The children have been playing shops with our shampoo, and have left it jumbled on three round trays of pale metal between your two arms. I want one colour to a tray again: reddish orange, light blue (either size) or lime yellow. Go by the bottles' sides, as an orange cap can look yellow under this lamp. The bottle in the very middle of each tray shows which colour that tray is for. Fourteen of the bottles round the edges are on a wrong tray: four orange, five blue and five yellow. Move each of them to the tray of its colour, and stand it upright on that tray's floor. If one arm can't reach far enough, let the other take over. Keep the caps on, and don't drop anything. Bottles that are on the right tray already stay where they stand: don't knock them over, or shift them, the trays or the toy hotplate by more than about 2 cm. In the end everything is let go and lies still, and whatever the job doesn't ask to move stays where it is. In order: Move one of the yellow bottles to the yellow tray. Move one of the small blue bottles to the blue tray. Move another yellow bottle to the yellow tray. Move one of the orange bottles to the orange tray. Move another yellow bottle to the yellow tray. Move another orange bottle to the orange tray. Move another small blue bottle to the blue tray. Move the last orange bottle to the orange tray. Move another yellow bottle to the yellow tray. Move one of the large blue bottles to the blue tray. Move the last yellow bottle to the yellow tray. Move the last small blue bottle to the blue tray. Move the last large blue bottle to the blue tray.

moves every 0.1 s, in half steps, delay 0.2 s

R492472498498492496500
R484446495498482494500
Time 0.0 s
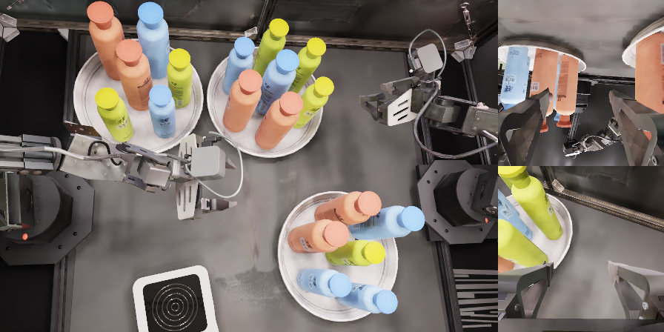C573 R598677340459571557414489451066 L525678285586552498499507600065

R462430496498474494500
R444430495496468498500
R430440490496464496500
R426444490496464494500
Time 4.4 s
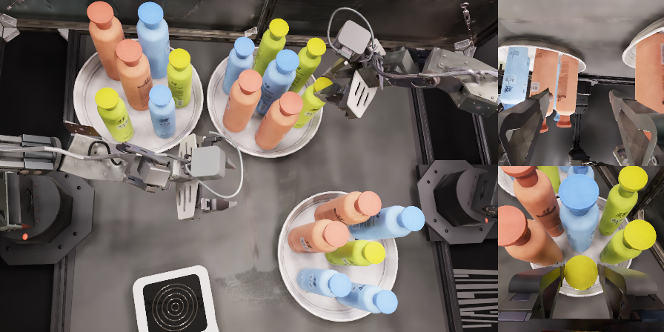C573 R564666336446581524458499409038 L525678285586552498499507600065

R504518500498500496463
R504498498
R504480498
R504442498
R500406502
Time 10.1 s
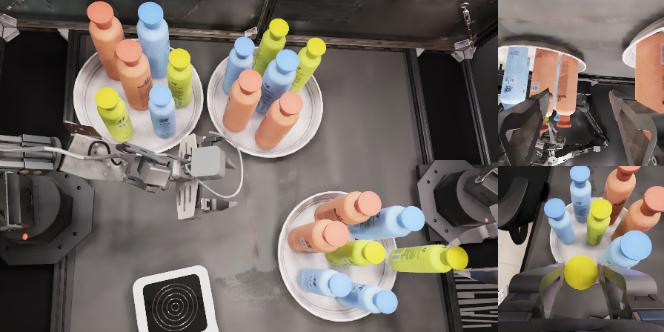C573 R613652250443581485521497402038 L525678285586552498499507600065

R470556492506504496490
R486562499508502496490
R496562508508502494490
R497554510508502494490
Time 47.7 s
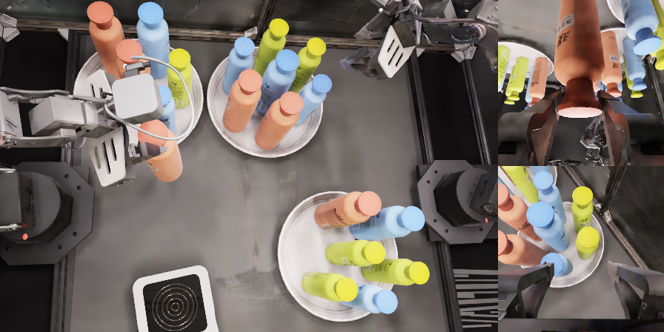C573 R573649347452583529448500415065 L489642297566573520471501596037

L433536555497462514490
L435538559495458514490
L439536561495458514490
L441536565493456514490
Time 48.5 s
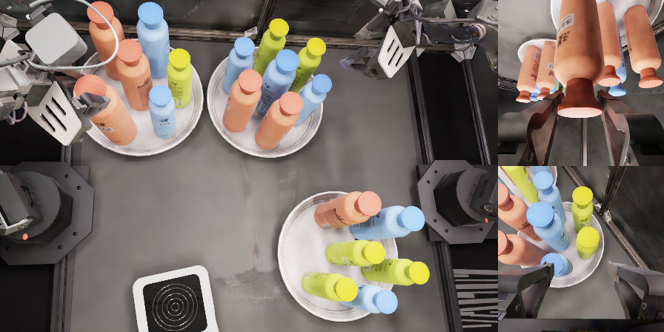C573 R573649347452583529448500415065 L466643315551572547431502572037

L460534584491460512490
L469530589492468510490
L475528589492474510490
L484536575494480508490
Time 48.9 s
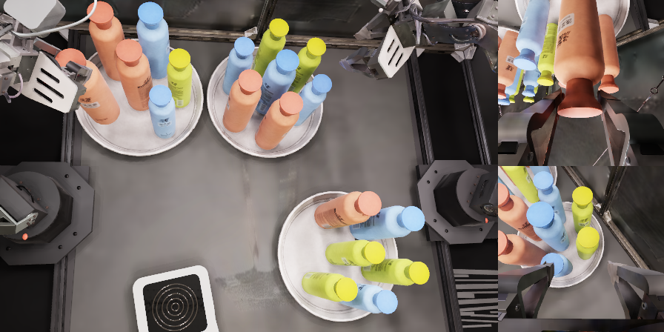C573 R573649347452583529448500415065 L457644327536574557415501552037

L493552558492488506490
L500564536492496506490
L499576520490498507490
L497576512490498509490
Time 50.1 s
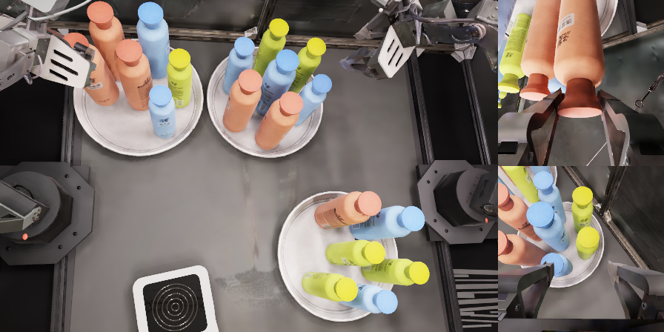C573 R573649347452583529448500415065 L455655339530573562409501542037

L496544504490500507490
L498540504490500507490
L496540504490500507490
L496538504490500507490
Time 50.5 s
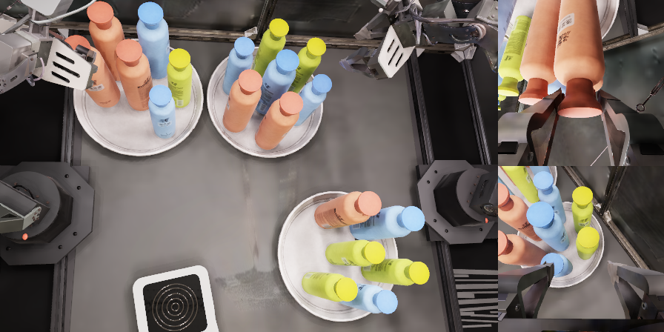C573 R573649347452583529448500415065 L455657339530573562409501542037

L496538504490500507490
L496528504492498506490
L498518502494498504490
L500508502
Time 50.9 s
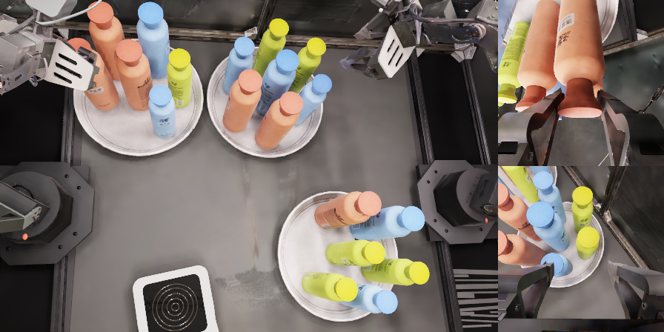C573 R573649347452583529448500415065 L455660340528575560409501542037

L500504500
hold
hold
hold
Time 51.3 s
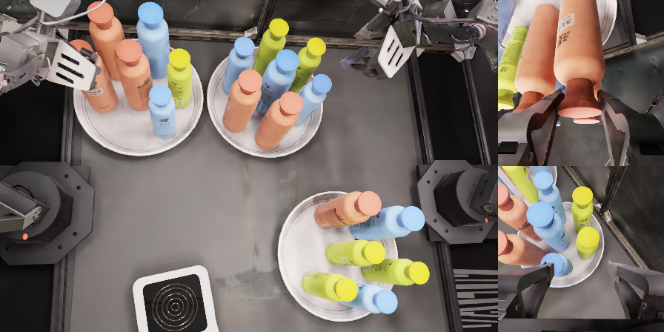C573 R573649347452583529448500415065 L455661340527577558409500542037

L500504500
L500508500
L500506500500500500529
L502504500500502500529
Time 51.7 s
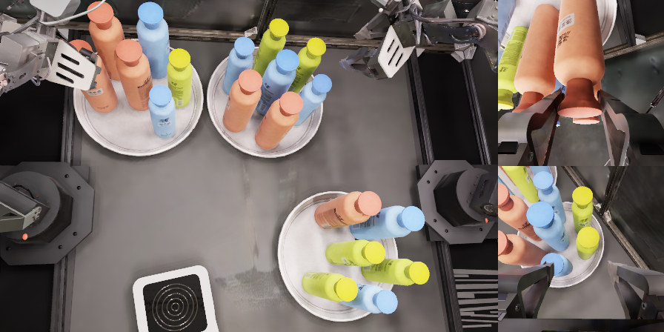C573 R573649347452583529448500415065 L455662340527577558409500542037

L502500500502502500525
L500502498500500500507
hold
L498506498
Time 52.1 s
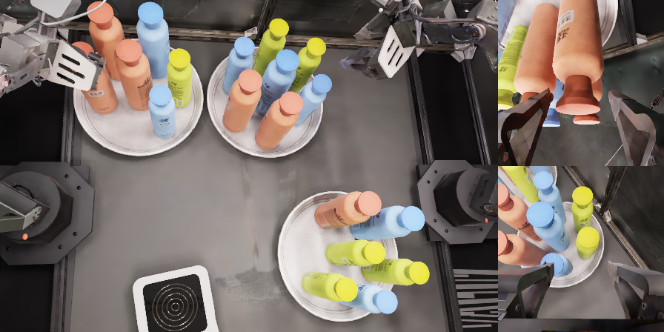C573 R573649347452583529448500415065 L455662340527576559409500542064

L498504498
L500466496496502502500
L502424498494502504500
L526412501492510504500
L550424503490518505500
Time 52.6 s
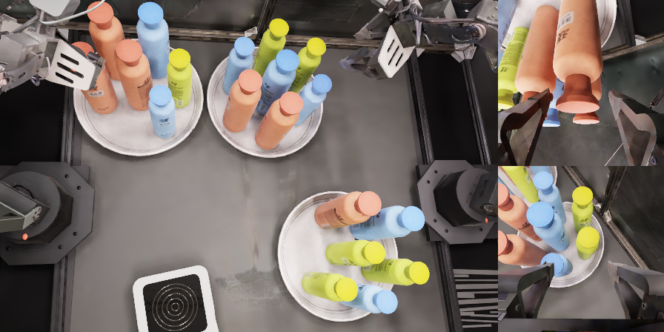C573 R573649347452583529448500415065 L454659340527577557409500542064

L570448504488524507500
L580462504488528509500
L584478504486528509500
L586486502485528511500
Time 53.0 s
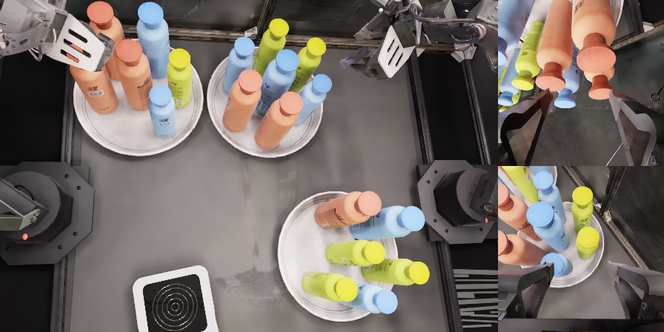C573 R573649347452583529448500415065 L462648340529582549414500550064

L584496502485526511500
L584504502487526511500
L580514502488522509500
L576518502490520509500
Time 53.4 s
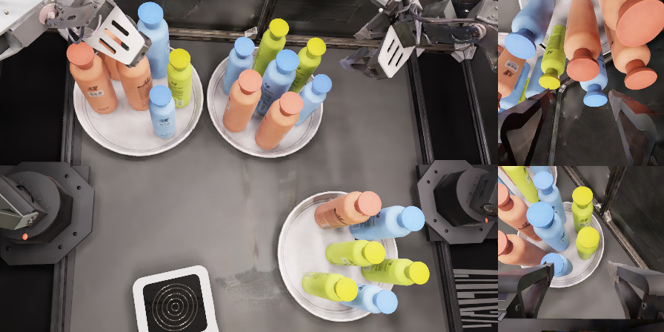C573 R573649347452583529448500415065 L477648340529589536423500564064

L550510501494512506500
L542512500496510504500
L538512502498510504500
L532510502498508502500
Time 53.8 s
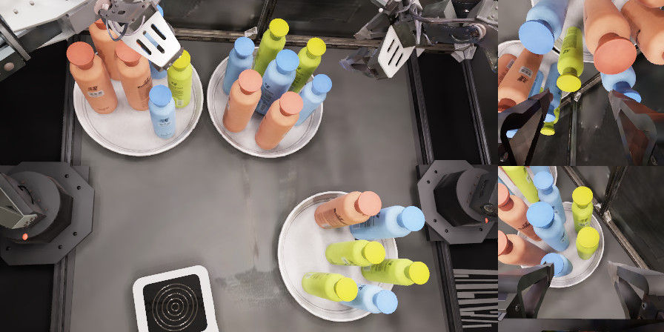C573 R573649347452583529448500415065 L487652340527593527429500571064

L526510501498506502500
L522510503
L520510503500506500500
L516502503
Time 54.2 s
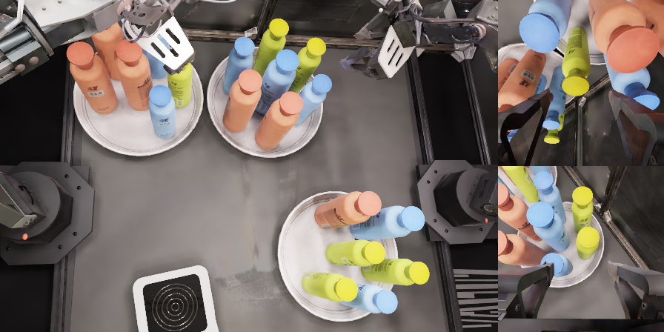C573 R573649347452583529448500415065 L491656341525594523431500573064

L512500503
L510502503
L510504503
L508510500
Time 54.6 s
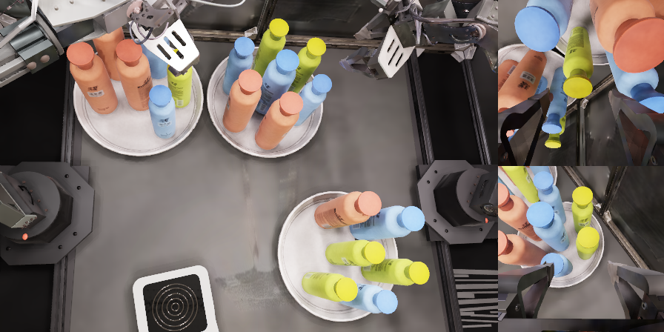C573 R573649347452583529448500415065 L493659341524594522432500574064

L506510500
L502508498
hold
hold
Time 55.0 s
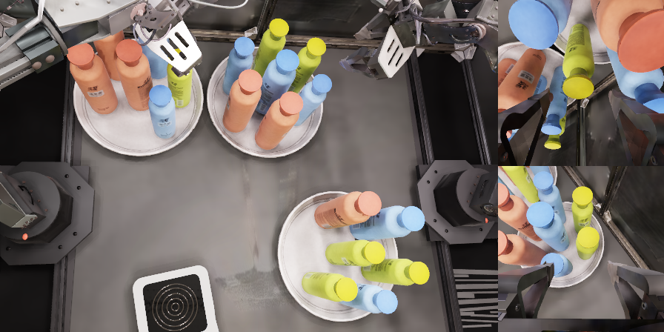C573 R573649347452583529448500415065 L494660342525594523432500574064

hold
L500498496
L500496498
L502496498
L500494498
L500496498
L502496498
L500496500
L500496500
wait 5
L506522504
L510546508
L512554509
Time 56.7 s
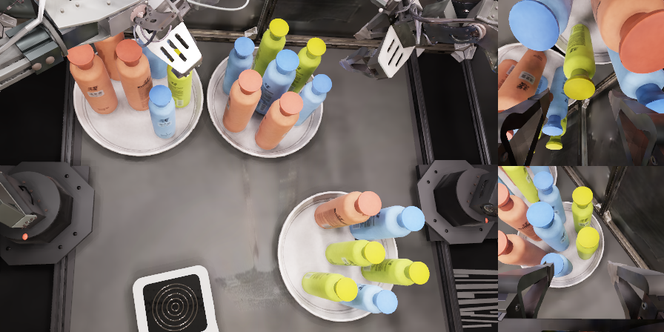C573 R573649347452583529448500415065 L495661342526594523433500574064

L510550508
L504532506498498502460
L500520504498498502460
L500514502498498502460
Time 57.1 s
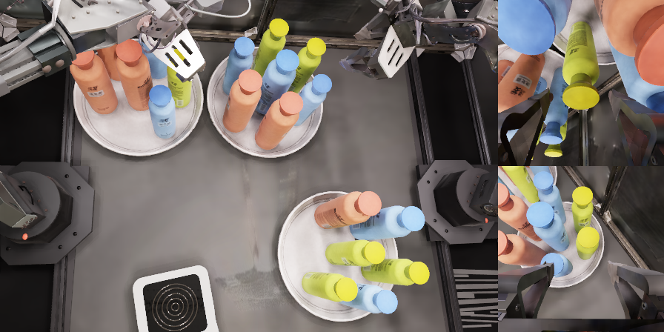C573 R573649347452583529448500415065 L497666343527593524433500575058

L498514502498498504465
L498514502498498504465
L498514502498498504465
L498496502
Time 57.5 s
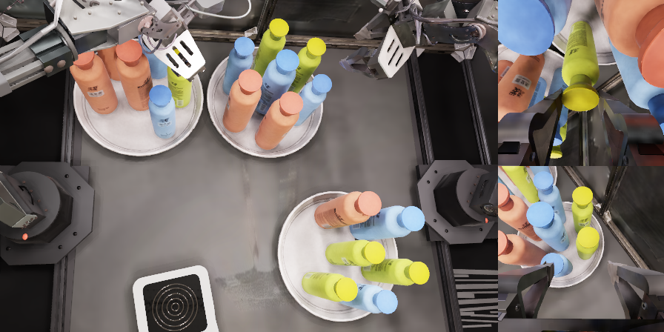C573 R573649347452583529448500415065 L497667343527593524433500575035

L498478500
L500440502
L504406506
L506422506
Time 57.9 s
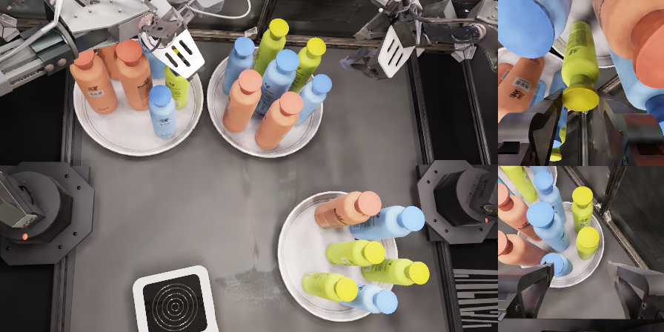C573 R573649347452583529448500415065 L496666343524594522433500575035

L506454502
L506476500
L508480500504500494490
L506486500
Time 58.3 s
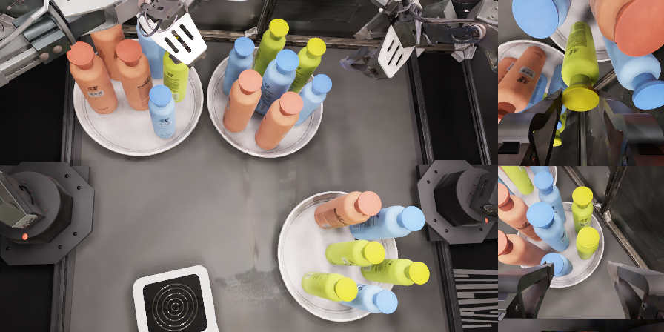C573 R573649347452583529448500415065 L495657343523595521433499574035

L504490502
L502496500
hold
hold
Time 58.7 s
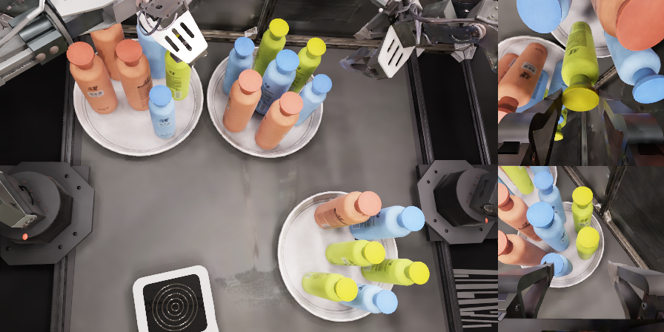C573 R573649347452583529448500415065 L496655343525594523433500574035

hold
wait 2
L519500483500508500490
L538500462498516500490
L551500443500524500490
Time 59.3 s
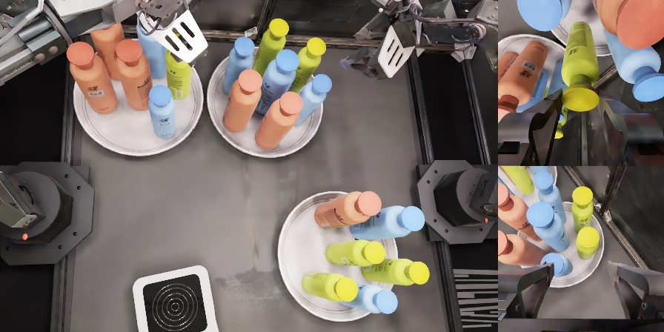C573 R573649347452583529448500415065 L497655343526594523433500574035

L556502433500526502490
L548504428500526502490
L540506426498526502490
L532508426498526504490
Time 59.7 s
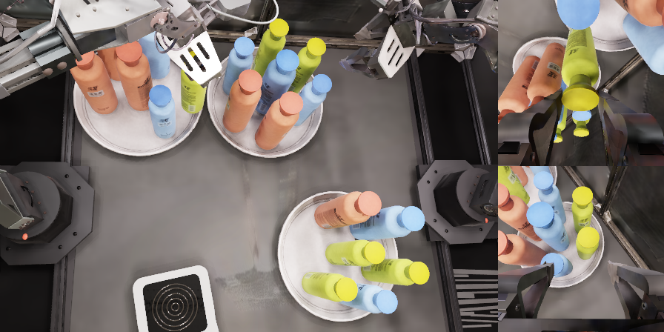C573 R573649347452583529448500415065 L505654333529594520443500583035

L530510421498526504490
L532512422498526504490
L534512422498528504490
L540512428500526504490
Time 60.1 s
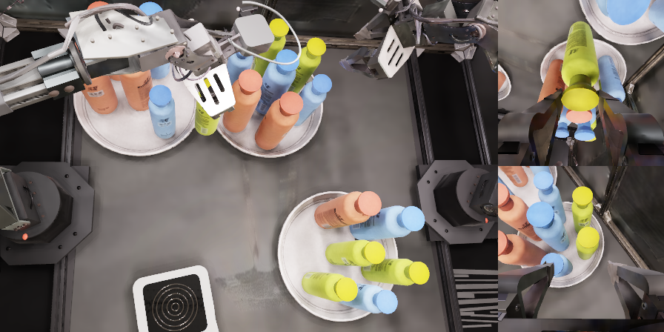C573 R573649347452583529448500415065 L512653321532593515456500590035

L546512430500526504490
L551514435500524506490
L557510439500524504490
L559510439500522504490
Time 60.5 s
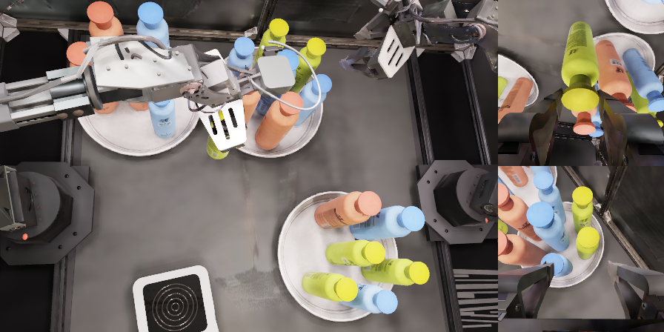C573 R573649347452583529448500415065 L519653308534593510471500596035

L559512441500522504490
L559512441500522504490
L559512441500520504490
L561510439500520504490
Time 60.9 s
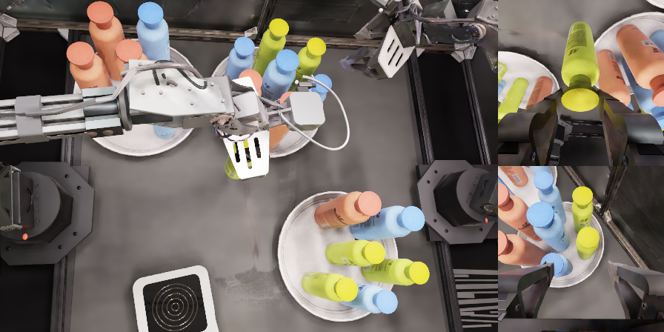C573 R573649347452583529448500415065 L528653298535593507482500598035

L561510441500520504490
L561510441500518504490
L561510441500518504490
L559510441500518502490
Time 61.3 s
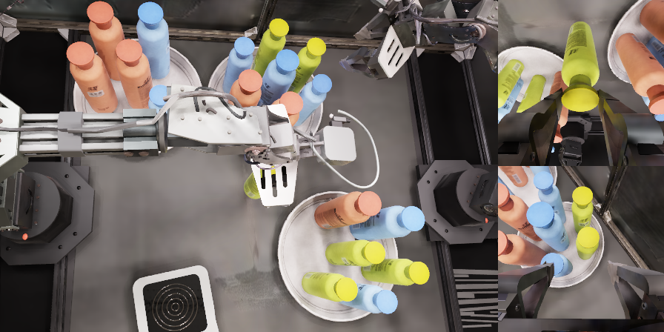C573 R573649347452583529448500415065 L540653287535594502494500600035

L561510441500516502490
L561508443500516502490
L561510441500516504490
L559508441500514504490
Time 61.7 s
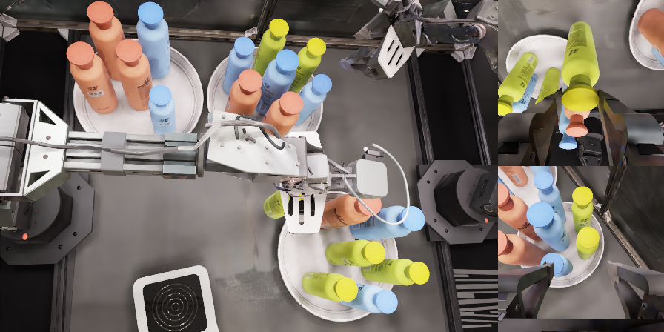C573 R573649347452583529448500415065 L551654276535594499503500600035

L559506443502514502490
L557510447500512502490
L552512455500510502490
L536534470500508502490
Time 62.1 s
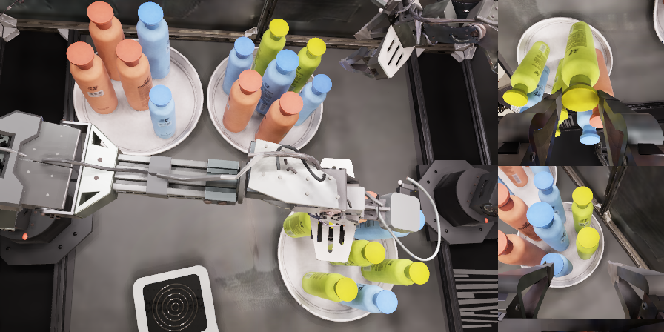C573 R573649347452583529448500415065 L562654266535594496511500599035

L519546483
L508538492
L500542498
L496540500
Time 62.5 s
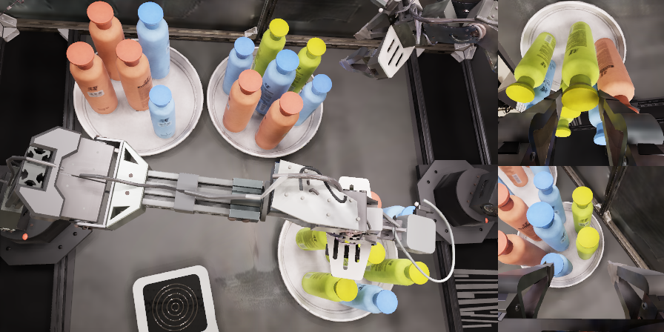C573 R573649347452583529448500415065 L568658261535594494514500599035

L496540500
L494536500
L496526500
L494526500
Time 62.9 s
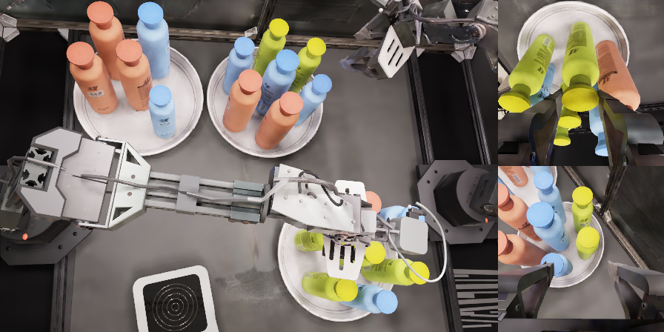C573 R573649347452583529448500415065 L568663261535594494514501599035

L494524502
L494528502
L494526502
L496518502
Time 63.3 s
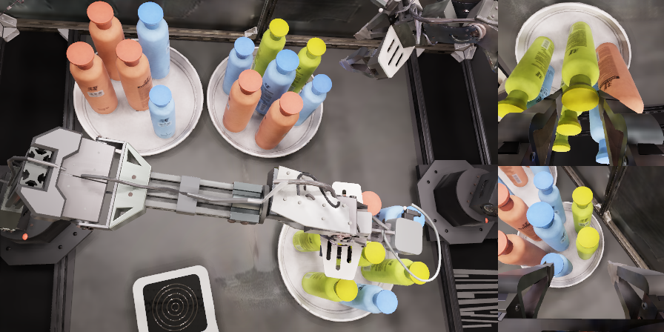C573 R573649347452583529448500415065 L568666261535594494514501599035

L494514502
L492514502
L492516502
L492514502
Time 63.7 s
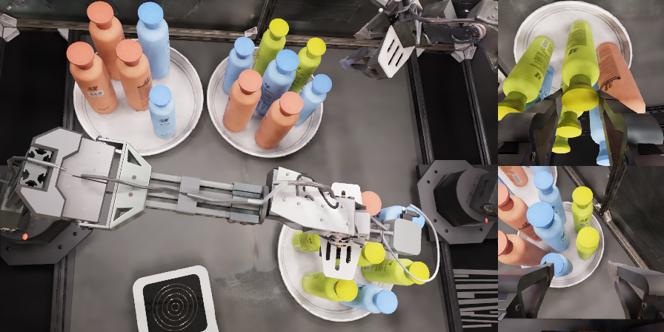C573 R573649347452583529448500415065 L569667261536593494515501599035

L492514502
L492514502
L492516502
L492514502
L492514502
L492514502502502504531
L492514502502502504531
L492514502502502504527
L496506500502500502508
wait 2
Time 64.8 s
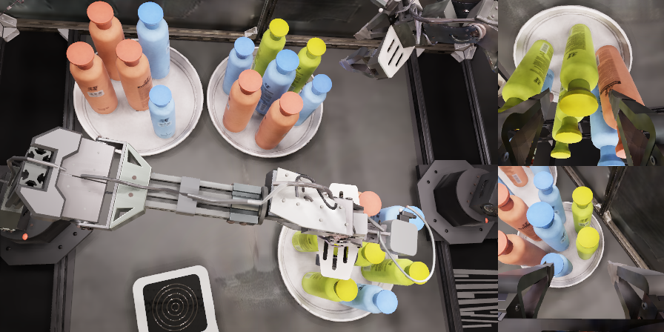C573 R573649347452583529448500415065 L568669261534594495515500599064

hold
L490466503498500496500
L480430505498500492500
L471414523495496478500
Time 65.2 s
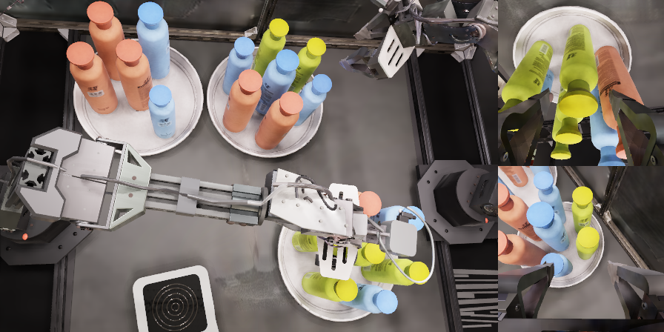C573 R573649347452583529448500415065 L568669261534594495516500599064

L468412538496494466500
L469432556494490462500
L473448563496488464500
L481466551497490474500
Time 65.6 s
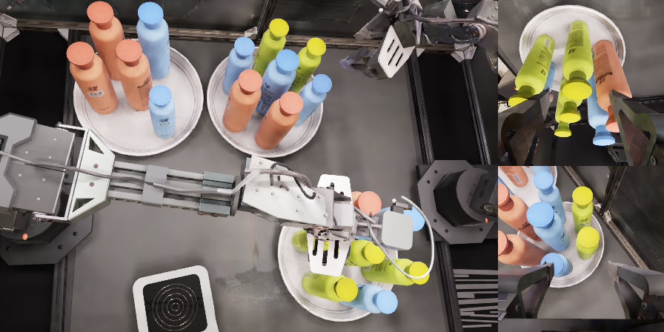C573 R573649347452583529448500415065 L563658263544589494514500599064

L486472543497492480500
L488478537499494482500
L490478534499494484500
L502482530499494486500
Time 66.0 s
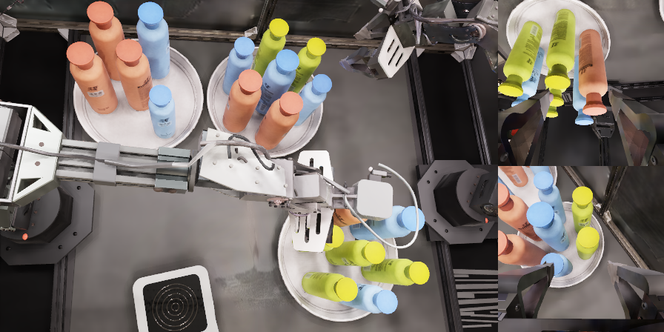C573 R573649347452583529448500415065 L560654271556583495510500600064

L513488525499494488500
L513494519500496492500
L513494513500498494500
L516498509
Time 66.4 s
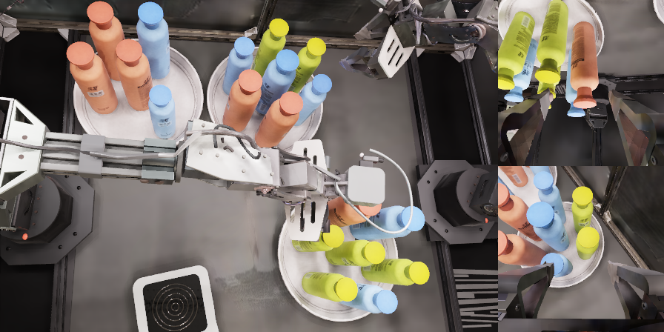C573 R573649347452583529448500415065 L560652275563578496507500600064

L520504507
L524504509
L524502507
L520498507
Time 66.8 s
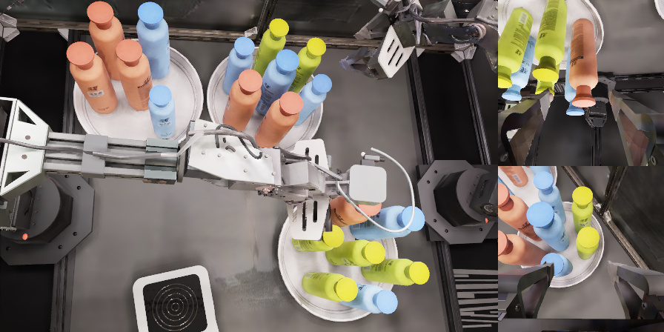C573 R573649347452583529448500415065 L561653275563577496507500600064

L514498509
L512496509
L512496509
L510498508
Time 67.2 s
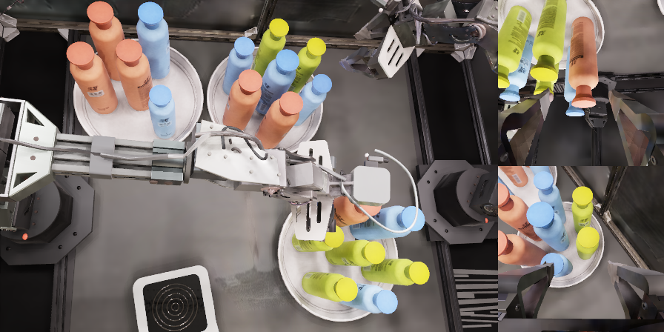C573 R573649347452583529448500415065 L562653275563577496507500600064

L510496508
L508496508
L506496504
L502498502
hold
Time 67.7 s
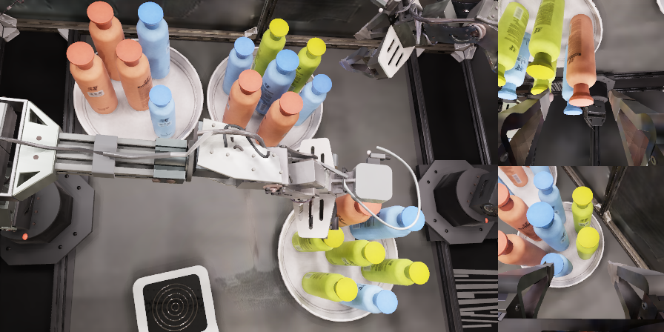C573 R573649347452583529448500415065 L563653276564577496506500600064

hold
L526512497
L552524499
L568530495
L572530496
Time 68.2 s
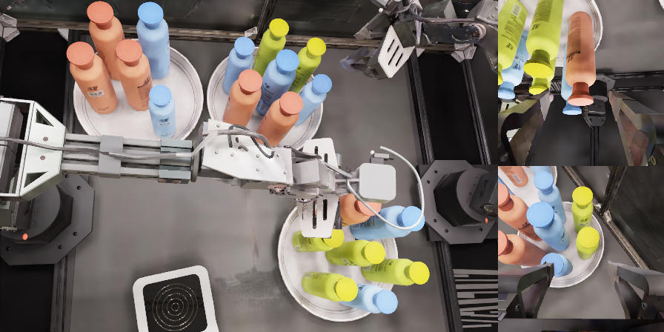C573 R573649347452583529448500415065 L566654276564577496506500600064

L568528497
L562526495
L550520499
L540512498
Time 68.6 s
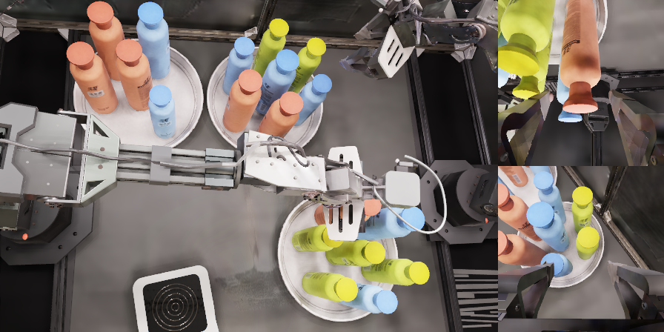C573 R573649347452583529448500415065 L579660275564577496506500600064

L520504499500498500460
L508496500500498500460
L500492500498498498460
L500492498498500498464
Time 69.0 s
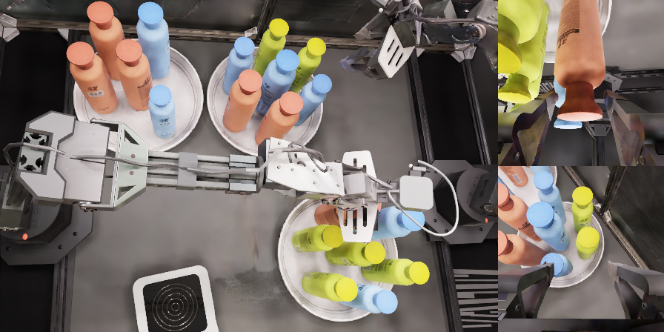C573 R573649347452583529448500415065 L585663275564577496506499600044

L500492500498500498464
L498492498500498500464
L498470500
L498448500
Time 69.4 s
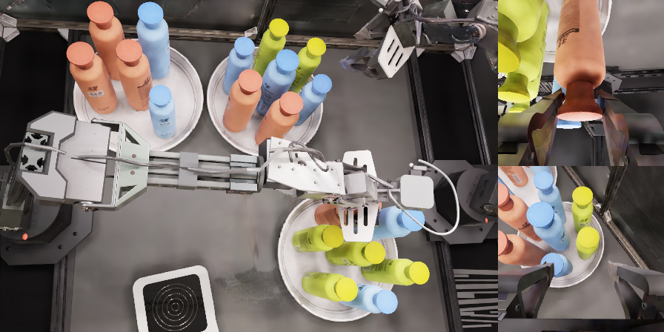C573 R573649347452583529448500415065 L585663275564577496506500600036

L502412498
L504382498
L504410496498500494490
L502450494
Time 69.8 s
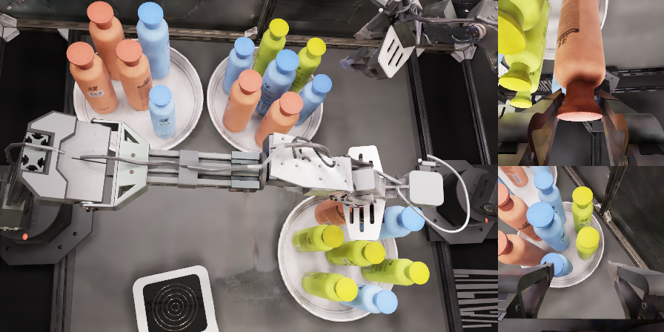C573 R573649347452583529448500415065 L584656276562578497505500600036

L500476496
L500482494
L502480496
L502482496
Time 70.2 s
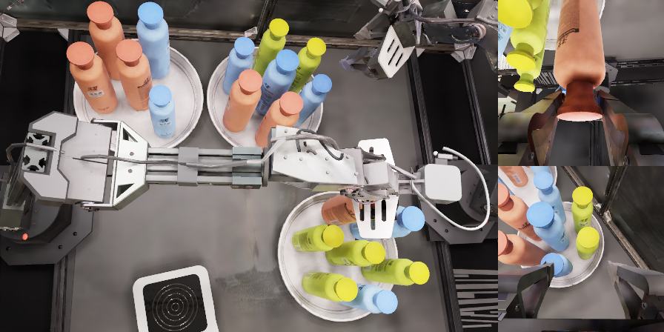C573 R573649347452583529448500415065 L585650276563578497505500600036

L500486496
L498492496
L498492496
L498494496
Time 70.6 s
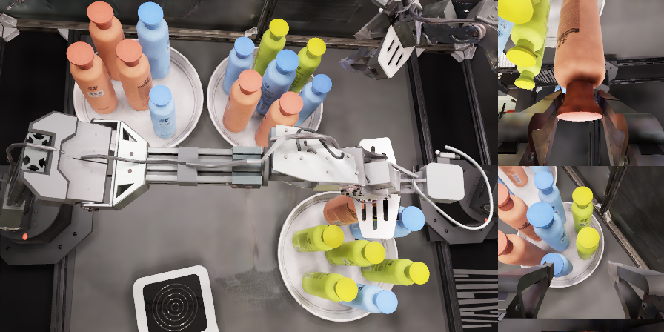C573 R573649347452583529448500415065 L585648276563577497505500600036

L500494496
L498494496
L500494498
L498494500
L500494500
L500496502
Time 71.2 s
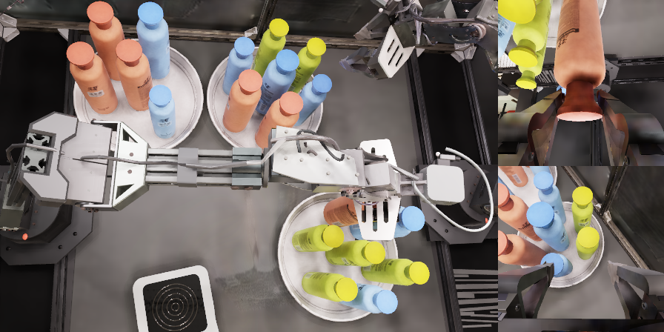C573 R573649347452583529448500415065 L585648275563577497505500600036

L500494502
L500494502
L500494502
L500494502
L500494502
L500494500
L500496502
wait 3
L479500519500498500490
L458500538500494500490
L437504551502492500490
